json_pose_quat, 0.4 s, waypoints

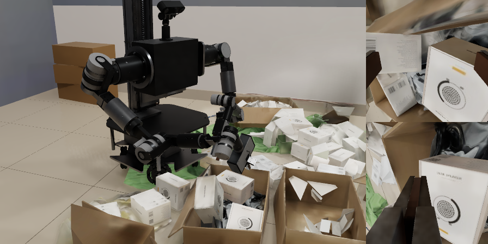R 655 -97 266, -6 63 -78, 5 -78 -63, 0. L 459 -68 250, 16 -65 -74, -14 73 -67, 73. Base. Camera 1301 -1250 947, -62 70 -34, 75 66 0
{"right": {"position": [0.655, -0.097, 0.266], "rotation": [0.334, -0.942, -0.034, 0.022], "gripper": 0.000}, "left": {"position": [0.459, -0.068, 0.250], "rotation": [0.052, -0.093, 0.928, -0.356], "gripper": 0.073}, "base": [0.000, 0.000, 0.000]}

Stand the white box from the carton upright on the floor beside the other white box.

{"right": {"position": [0.650, -0.087, 0.265], "rotation": [0.333, -0.942, -0.033, 0.021]}, "left": {"position": [0.464, -0.063, 0.260], "rotation": [0.051, -0.045, 0.942, -0.330], "gripper": 0.074}}
